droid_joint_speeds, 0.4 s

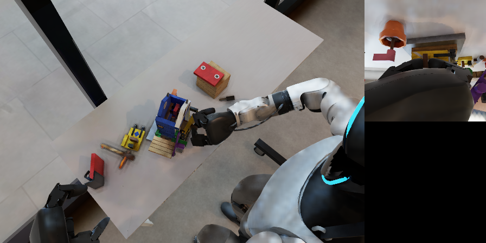R joints -36 -48 72 3 -96 12 -31, 296 -38 63, 72 14 -68, -19 98 0, 6, tips -19 83 125, -18 94 120, -51 43 53. L joints -28 90 -39 21 -47 -14 -22, 295 280 221, -1 -77 -64, 99 -10 10, 65, tips 22 39 129, 20 110 127, 47 33 51. Camera 134 191 719, 28 -30 -91, -73 -68 0

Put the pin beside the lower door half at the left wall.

[-0.01, 0.00, 0.02, 0.02, 0.02, 0.01, -0.03, 0.68, -0.003, -0.025, 0.008, -0.005, 0.015, 0.005, 0.000, 0.000, 0.000, 0.00, 0.00, 0.00, 0.00, 0.00, 0.00, 0.00, 0.28, 0.000, 0.000, 0.000, 0.000, 0.000, 0.000, 0.000, 0.000, 0.000]
